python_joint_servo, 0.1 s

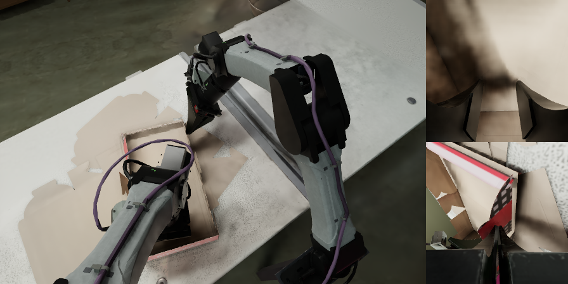R joints -5 134 104 -54 -42 15, 442 -146 57, 14 66 -74, -24 -70 -67, 0. L joints -42 113 74 -55 -10 -111, 252 -4 20, 6 17 -98, 93 -37 -1, 43. Camera 99 -1 685, 39 -25 -89, -54 -84 0
right.servo_j([-0.081, 2.334, 1.820, -0.944, -0.731, 0.258])
right.gripper.move(0.000)
left.servo_j([-0.732, 1.971, 1.291, -0.966, -0.170, -1.929])
left.gripper.move(0.043)

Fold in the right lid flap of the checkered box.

right.servo_j([-0.069, 2.330, 1.851, -0.914, -0.710, 0.293])
left.servo_j([-0.726, 1.987, 1.291, -0.981, -0.162, -1.932])
